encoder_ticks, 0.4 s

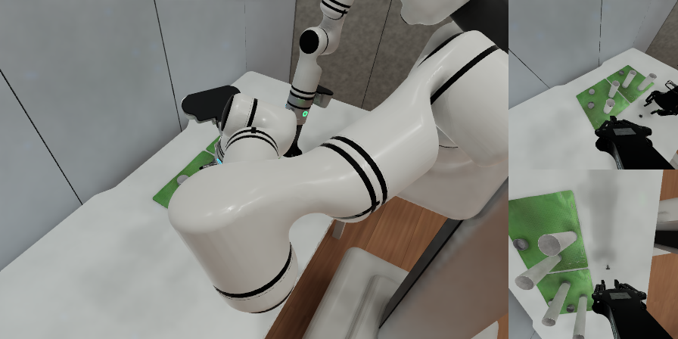R joints 112 98 -35 81 34 11 88, 303 9 94, 6 30 -95, -99 15 -1, 29. L joints -26 -60 128 122 129 49 -215, 360 193 202, 47 -28 -84, -53 -84 -1, 0. Camera 22 571 747, 37 -57 -73, -84 -54 0
3324,3166,1655,2968,2438,2169,3044,29,1752,1365,3510,3433,3520,2604,-397,0

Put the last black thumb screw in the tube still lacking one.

3348,3215,1636,2936,2443,2191,3067,29,1778,1383,3495,3443,3522,2585,-401,0
